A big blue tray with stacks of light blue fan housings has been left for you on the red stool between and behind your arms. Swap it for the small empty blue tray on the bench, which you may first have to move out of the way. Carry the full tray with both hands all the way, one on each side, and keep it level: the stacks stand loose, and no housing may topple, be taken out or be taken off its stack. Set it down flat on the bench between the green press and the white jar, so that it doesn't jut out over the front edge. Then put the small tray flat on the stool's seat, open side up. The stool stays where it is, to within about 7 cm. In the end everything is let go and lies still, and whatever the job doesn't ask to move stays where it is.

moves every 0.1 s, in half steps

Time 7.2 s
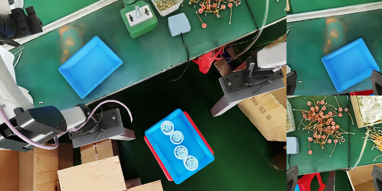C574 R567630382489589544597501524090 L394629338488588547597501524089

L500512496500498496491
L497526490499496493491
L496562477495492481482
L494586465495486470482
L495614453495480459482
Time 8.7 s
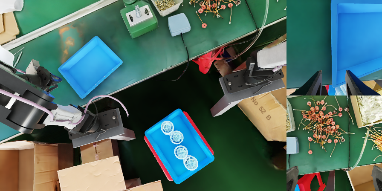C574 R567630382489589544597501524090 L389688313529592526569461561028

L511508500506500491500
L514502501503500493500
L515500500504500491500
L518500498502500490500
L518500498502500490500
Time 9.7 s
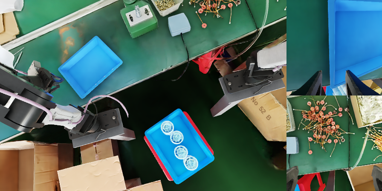C574 R567630382489589544597501524090 L391689313532590529568457560028

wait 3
L503510503
L506520507
L513544516
L516564526501502503500
L515568532
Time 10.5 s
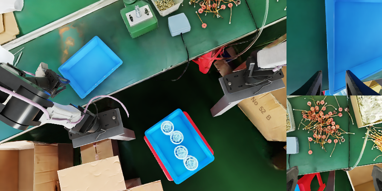C574 R567630382489589544597501524090 L395696313536590526567456559028

L506564533503498508500
L494544532504494510500
L488530530504494510500
L484516524505494509491
L486508518504496506491
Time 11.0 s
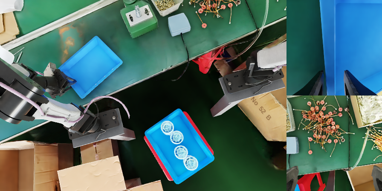C574 R567630382489589544597501524090 L397703316534590526568457559022

L491504512503496503494
L494502509
L494502509
L495502507
L496502505501498503491
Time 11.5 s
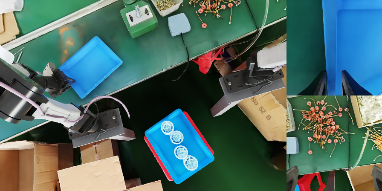C574 R567630382489589544597501524090 L396704317533590528568457560016

L499500504501500503491
L499500502499500502493
hold
hold
hold
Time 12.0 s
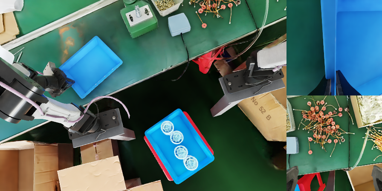C574 R567630382489589544597501524090 L396704318533590528568457560005

hold
hold
L498500499502500501495
L498500499502500501495
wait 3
L500490500
L500480500
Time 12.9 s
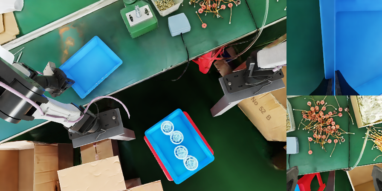C574 R567630382489589544597501524090 L396704318533590528568457559003

L508458501
L518438503
L522438504
L523448507
L518468503498498495498
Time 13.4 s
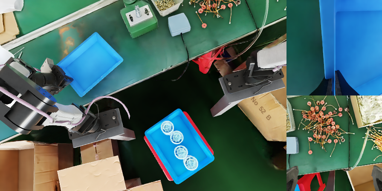C574 R567630382489589544597501524090 L399696318531591528569458558003

L512480503496498494498
L503484503
L500486506
L497486507
L497486507
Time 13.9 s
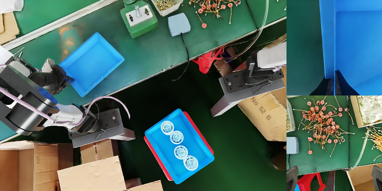C574 R567630382489589544597501524090 L400695317532591527568458560003

L497488507
L500492504
L501496503
hold
hold
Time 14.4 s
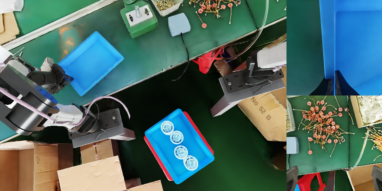C574 R567630382489589544597501524090 L400694318533591527568458560003

hold
R493504491499496497491 L513498501502506501498
R486508481495494496491 L527498498502512501498
R464520455489482489482 L563500493503528499498
R450528431484476485482 L596506487501542498498
R432540395478466480482 L636514488498552495498
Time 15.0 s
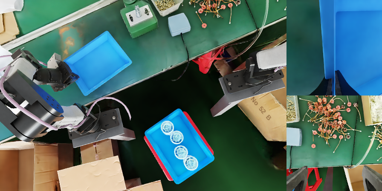C574 R559634377488592538593498536063 L409693319535591523578458547003

R429546375475462477482 L657516494496554494498
R428552362474460474482 L659520516495538496498
R433554359472462474482 L650522538497520497498
R441554367475466477488 L632526563499496497498
R449550374477472478495 L617532579501478498498
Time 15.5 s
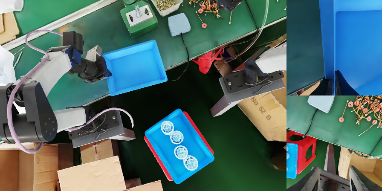C574 R541643353489597520575495566035 L440695321541591508588458520003

R464542395481480482500 L584542581503468499498
R473534412486486486500 L560544586506464500498
R490524440489496489500 L528538576510468502498
R497518460491500490500 L512532561512476503498
R504510478495504491500 L501518546514486503498
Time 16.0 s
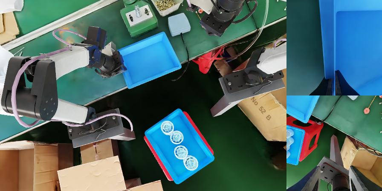C574 R532650337493599511563496578035 L453703329541591509584458534003

R510508487497506492500 L497512535512490503498
R513506490496504494500 L495510524509494504498
R514504493498504495500 L495510517507496503498
R513504494498502495500 L494510515507498505498
R513502494498502495500 L493512512507498505498
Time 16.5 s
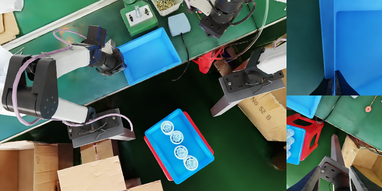C574 R532650336494599510564496577035 L453703332541590514583457535003

R513502494498502495500 L494510510505498504498
R510500496 L496508505
R508500497 L496506499
R505500498 L498506495
L498504495
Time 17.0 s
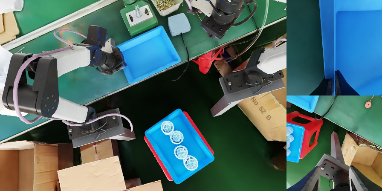C574 R533651335496600509564496576035 L453704334539590516584457534003

L498504495
L498504495
L498504495
L498504495
L498504495
L500502496
L500502496
L500502496
L499502497500500500526
L500500500500500500526
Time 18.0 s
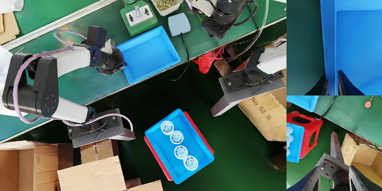C574 R533650335496600509564496576035 L452704333540590516584457535018

R494504489499496497500 L496490499500500500518
R489508478499492497500 L495476507
R478520448494482493500 L489456500502504501500
R469532425493476491500 L486436497506508502500
R457544392490468487500 L497422490510518508506
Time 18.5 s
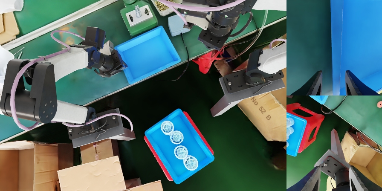C574 R530653325499600507552494585035 L451701330539591514585459534028

R445554373488466487500 L512422481510526513506
R439560362486468488500 L539432455511538522500
R439562357484470491500 L560442436510544528500
R440562353485472494500 L575454425513548533500
R442562350484472496500 L579464426515544534500
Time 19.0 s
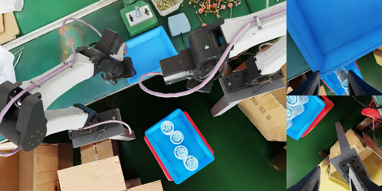C574 R521665298508600504523495597035 L464692317531595509595469501033

R443564346486472499500 L581484431516540535500
R440560343486474503500 L582498436517538533500
R438558337486474507500 L581526444516536530500
R440558336488476508500 L581542453516536526500
R447562337490476509500 L581562464510536517500
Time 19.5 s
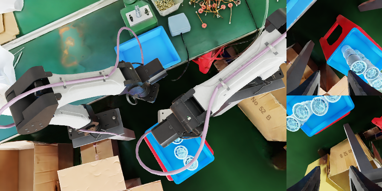C574 R514679268509600503499497600035 L479699299511599505593491465033

R452566339494478509500 L588572475507536509500
R457570338496478509500 L587586487499538497500
R460574342498480510500 L586594495493542491500
R464580348502480512500 L583604503483546483500
R468584354506480513500 L582608505475548477500
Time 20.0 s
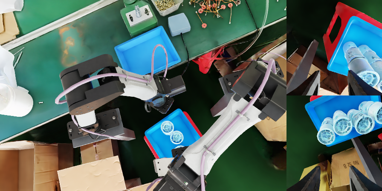C574 R509694236505600504480497598035 L488722294504600496582494443033

R473594362511480515500 L577612511472550474500
R480602372516480515500 L572614514471550471500
R492620396520480514500 L565604511473548470500
R500634418526480515500 L555596507475546471500
R513652462532480513500 L546574503482540476500
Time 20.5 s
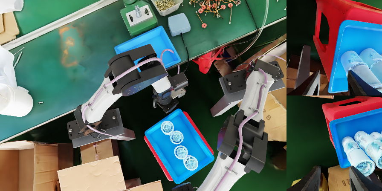C574 R507716209493599511465487593035 L495747295509597476564476427033

R517662490533480513500 L539560500485536479500
R518662524532480511500 L530538499490528483500
R509658532529478509500 L523526501493520486500
R497634529520478508500 L518510503495512491500
R487616521512480507500 L516502504496506494500
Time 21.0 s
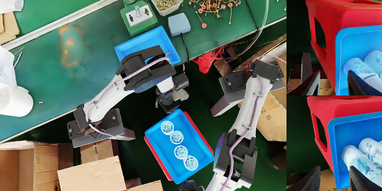C574 R512744211488595527456470585035 L497755294511595471552470420033

R485582511507484505500 L516498504496504494500
R484556502503486503500 L512498503495502496500
R486532499501490503500 L510498502
R488520502501494503500 L509498504
R493518508 L507498503
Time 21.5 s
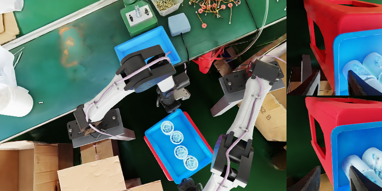C574 R511753212484595528451468581035 L499755295513595470550468420033

R494518509
R496518511 L495500496
R497518512506498500500 L495500496
R497516512 L497500497
R500514511
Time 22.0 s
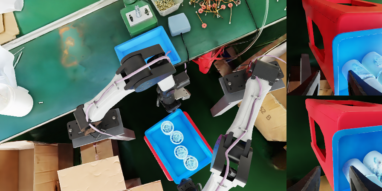C574 R510756212483595528450467580035 L499755295512594468550467420033

R502504512
R502498505
hold
hold
hold
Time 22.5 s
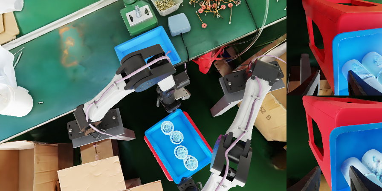C574 R511756213483594530450466579035 L499755294512594468550467420033

hold
R499498497
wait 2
R496508500 L503508497
R493516501 L506518491
R490540509 L513538484
R488562519 L518556477
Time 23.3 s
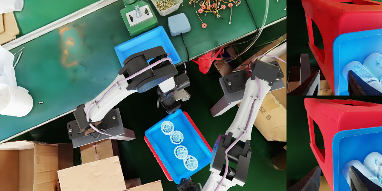C574 R510758212483594529449467580035 L499758293511594468550467420033

R488570525 L520560476
R484566524 L520554482
R484546513 L519536490502496494500
R485528500 L520524497502496494500
R488512493495498502500 L517510500502496494500
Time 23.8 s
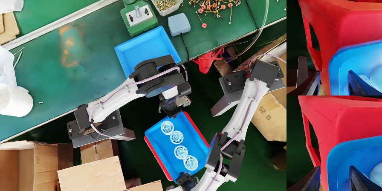C574 R509768217484594531449465579035 L500768289511594468550467420033

R490506494495498502500 L514504501
R491506496 L508500501
R493506497 L506500500
R494504500 L504500500
R495504502
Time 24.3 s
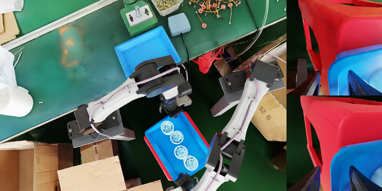C574 R508768216483594529449466579035 L501768290513594469550467420033

R495504502
R497504503
hold
hold
hold
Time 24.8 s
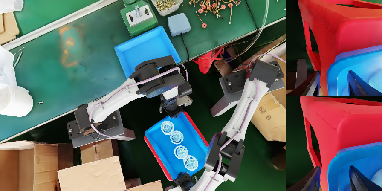C574 R508769216483594529449467579035 L502768290513594469550467420033

hold
R500498500500500500491 L499500497500500500491
R500498500500500500491 L499500497500500500491
R500498500500500500482 L500500496500500500482
R499496502500500500483 L499498497499500502485
R497496501500500500487 L501498498500500500489
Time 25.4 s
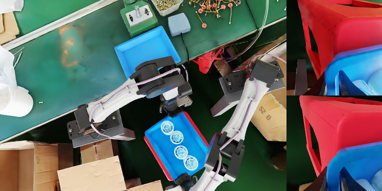C574 R508770217484594530449466579009 L502768289513594469550467420009

R498494499 L501498498
R493488491497500501494 L501498498500500500492
R493488491 L501498498500500500494
R495488491
R495488491
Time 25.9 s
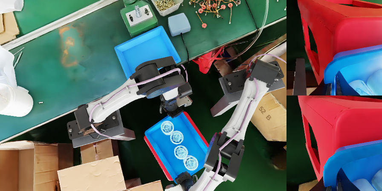C574 R509770218484594530449466579003 L502768289513594469552467421003

R495488491
R495480491 L502490501
R495472491 L502482501
R495450491 L502460501
R497432492 L502436501
R501430496 L509432504
R504440500 L515438506503506497498
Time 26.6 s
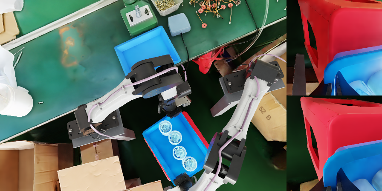C574 R507763217484595528449468580003 L500762288512594468553467422003

R506464502 L516462509503504497498
R507480505 L517476511504504495498
R507486505 L515482510504504495498
R507486505 L515482510504504495498
R507486505 L515482510504504495498
R507486505 L515482510504504495498
R505488504 L515484510504504495498
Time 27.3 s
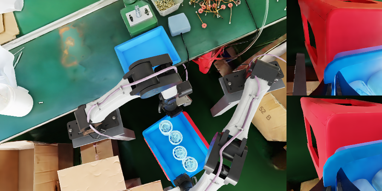C574 R507760217484595528450467580003 L501759288511594468552467421003

R504488501 L512488507
R504492501 L509492506
R501494498 L507498503
R501494498 L506500502
R501496498 L504500501
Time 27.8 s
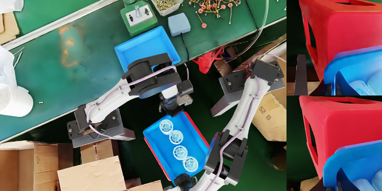C574 R507760218485594529450467580003 L501758289512594469551468421003

R499496497 L504500501
L504500501
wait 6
R499490497 L500494500
R499482497 L502486501
R500460500 L502464501
R502442501 L501444503
R504416506 L501418507500500500498
R504398510 L500402511
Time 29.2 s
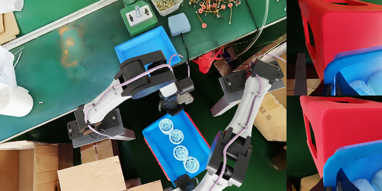C574 R508749218485595529450467580003 L502748289512594469551467421003

R509382521499494502498 L501384520500498500498
R510372528501492503498 L498372527500496500498
R510368534501490503498 L493368534499494502498
R507368537500490504498 L488368536501492503498
R508372544500486504498 L482372545500490504498
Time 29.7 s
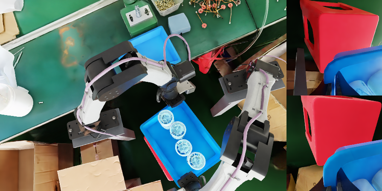C574 R511721223485595527446469578003 L502721294515594468555465424003

R509374553502486505498 L483372553503488503498
R509380564502482505498 L475374563503486503498
R506384571504478506498 L464378568502482505498
R497392583503474508498 L446386575504478506498
R489400586503470508498 L430392578503474508498
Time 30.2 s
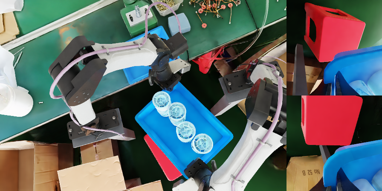C574 R517695236483596524435471570003 L497695305521593470564463432003

R479416595503466510498 L412406581503470508498
R471426600503466510498 L403416582503470508498
R458444604503464510498 L390432581503468508498
R448456602501464509498 L383444578503470508498
R432470600501466509498 L373458576503472508498
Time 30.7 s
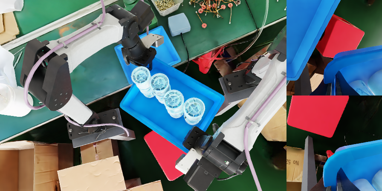C574 R515679256479596519421471554003 L481680319528593475577463448003

R420480597500468511498 L368468572503474510498
R406490590498472510498 L363478568501478509498
R398496584497474512498 L361484567501480509498
R383500572496478511498 L358490564501484509498
R375504564494482510498 L355496561498488510498
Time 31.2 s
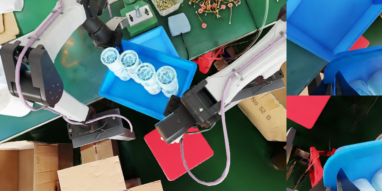C574 R500674281475595518411470535003 L453674336533593484586463465003

R363508553489488511498 L354506558496494509498
R350512541487492510498 L353514555494500510498
R340520533486496509497 L349520550494502510498
R340524529486494509498 L344524545494502510498
R344530528486490509498 L341528538494496510498
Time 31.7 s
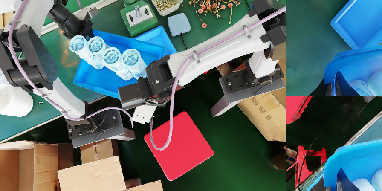C574 R477675296474595517409470530003 L427674347534593486588463469003

R351534529486486509498 L341532531494492510498
R363540531484480507497 L339538520494484509498
R370544534484474507498 L338542511493478508498
R381550539484466507498 L337546499493470508498
R390554544483460506498 L337550493492466510498
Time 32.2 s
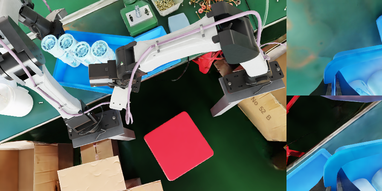C574 R455679307472595513406470516003 L398679351536593492591463483003

R396560549483454506498 L343556483493460508498
R401566555483450506497 L345560477493456508498
R408574552483450506498 L360566472493456508498
R416580548483452506497 L373570473493458508498
R430588535481460503498 L399576479493466508498
